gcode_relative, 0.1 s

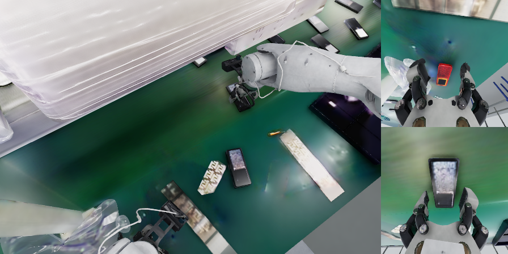R 571 -277 14, 17 -3 -98, -17 -99 1, 79. L 294 232 66, 5 -11 -99, -95 -30 -2, 77. Camera 294 127 753, 34 -22 -92, -53 -85 0

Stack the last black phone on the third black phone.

T1 G91 G1 X0.0 Y0.0 Z0.0 A0.0 B0.0 C0.0 S77.5
T2 G91 G1 X-2.5 Y12.9 Z-1.2 A1.4 B0.6 C-1.7 S78.4
